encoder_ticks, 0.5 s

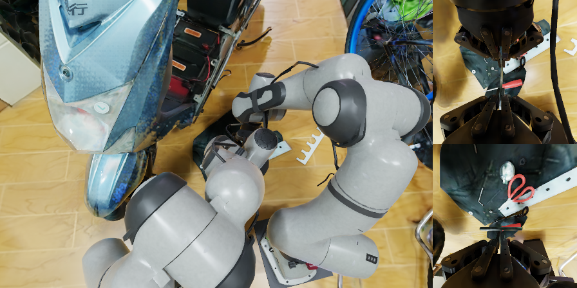R joints -32 36 29 -132 -4 133 19, 362 -189 161, -49 26 -83, -37 -92 -6, 6. L joints -74 28 17 -133 -10 155 -28, 292 -162 189, 2 8 -100, -37 -92 -8, 6. Camera 87 -4 1212, 30 -7 -95, -23 -97 0
1681,2458,2374,544,2008,3559,2269,6,1206,2366,2239,538,1932,3814,1727,6

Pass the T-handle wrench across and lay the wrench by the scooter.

1679,2455,2376,546,2010,3554,2268,37,1206,2366,2239,538,1932,3814,1727,0
